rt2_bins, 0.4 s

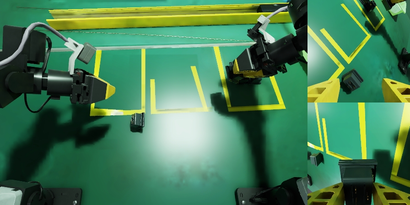R 330 -226 134, 2 57 -82, 7 -82 -57, 28. L 271 131 152, 16 -86 -49, -58 -48 65, 46. Camera 52 13 563, 39 0 -92, 0 -100 0

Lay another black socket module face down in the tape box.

0 122 98 115 95 132 125 255 118 133 121 135 153 141 130
